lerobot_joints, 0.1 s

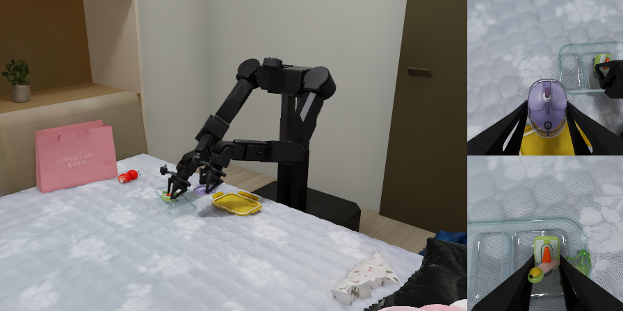R joints -53 -3 50 -35 -49 -50 41, 646 -104 28, 50 -20 -84, -36 -93 1, 38. L joints 45 -3 -24 61 20 -2 -72, 628 86 117, 47 -18 -86, -36 -93 0, 58. Camera 1700 1211 818, -70 -63 -34, -67 74 0
{"right_j1.pos": -52.9, "right_j2.pos": -3.3, "right_j3.pos": 50.5, "right_j4.pos": -35.1, "right_j5.pos": -49.1, "right_j6.pos": -50.2, "right_j7.pos": 41.0, "right_grip.pos": 38, "left_j1.pos": 45.0, "left_j2.pos": -3.1, "left_j3.pos": -24.1, "left_j4.pos": 61.0, "left_j5.pos": 19.6, "left_j6.pos": -1.5, "left_j7.pos": -71.7, "left_grip.pos": 58}

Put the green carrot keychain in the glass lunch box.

{"right_j1.pos": -53.6, "right_j2.pos": -3.2, "right_j3.pos": 50.5, "right_j4.pos": -34.1, "right_j5.pos": -49.1, "right_j6.pos": -48.0, "right_j7.pos": 41.2, "right_grip.pos": 30, "left_j1.pos": 45.0, "left_j2.pos": -3.1, "left_j3.pos": -24.1, "left_j4.pos": 61.0, "left_j5.pos": 19.6, "left_j6.pos": -1.5, "left_j7.pos": -71.7, "left_grip.pos": 51}
